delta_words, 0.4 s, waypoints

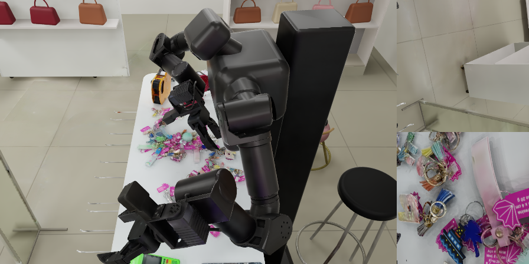R 80 919 982, 55 82 -12, 23 -1 97, 67. L -212 749 464, -79 58 22, 27 0 96, 103. Camera 989, 0 66 75, 100 -1 0

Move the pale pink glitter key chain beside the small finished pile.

R left 24 up 16 near 24 tipaway 1 tipleft 7 open 36
